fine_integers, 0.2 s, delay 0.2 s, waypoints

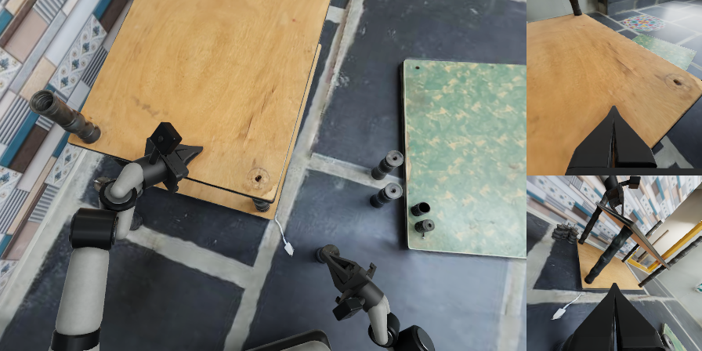R 415 -285 258, 88 47 -1, 37 -68 63, 0. L 693 -82 372, 33 -80 -51, -93 -37 -3, 0. Base. Camera 424 -172 982, 28 -4 -96, -28 -96 -4
41459,-28547,25790,17931,11791,21070,0,69325,-8184,37192,19256,-13278,11268,0,0,0,0

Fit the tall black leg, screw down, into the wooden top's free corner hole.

38524,-32436,24859,20520,9768,22842,7005,68826,-7845,35049,19593,-13187,10823,0,0,0,3
